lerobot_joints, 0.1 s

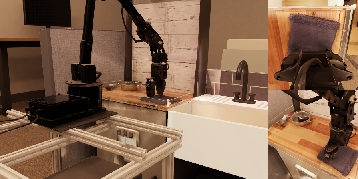R joints -17 9 38 2 44 74, 249 -79 27, -1 0 -100, -100 2 1, 49. Camera -516 -560 203, 79 59 -18, 60 -80 0
{"j1.pos": -17.0, "j2.pos": 8.8, "j3.pos": 38.2, "j4.pos": 2.0, "j5.pos": 44.5, "j6.pos": 73.9, "grip.pos": 96}

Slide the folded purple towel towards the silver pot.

{"j1.pos": -14.1, "j2.pos": 8.2, "j3.pos": 39.4, "j4.pos": 2.3, "j5.pos": 43.3, "j6.pos": 76.6, "grip.pos": 98}
